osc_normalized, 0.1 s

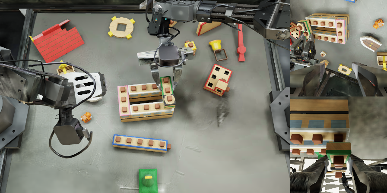R 71 -49 98, -70 -9 -71, 12 -99 0, 31. L 12 134 225, 36 -34 -87, -4 93 -37, 47. Camera -267 12 839, 38 0 -92, 1 -100 0

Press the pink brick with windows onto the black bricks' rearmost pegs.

[-0.001, -0.001, -0.004, 0.000, 0.000, 0.000, 1.00, 0.000, 0.000, 0.000, 0.000, 0.000, 0.000, -0.76]
